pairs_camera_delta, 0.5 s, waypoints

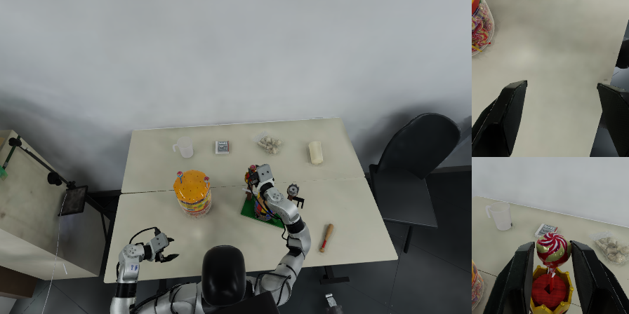R 69 46 1023, -41 -62 67, 91 -34 23, 26. L -237 347 1003, 70 10 71, 43 74 -52, 56. Camera 1159, 0 -57 -82

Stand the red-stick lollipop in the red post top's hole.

R: position x=-1 y=+10 z=+13 rotation rx=+0.3 ry=-0.6 rz=+0.1 grip=-26 | L: position x=+0 y=+0 z=+0 rotation rx=+0.1 ry=+0.0 rz=+0.0 grip=+1
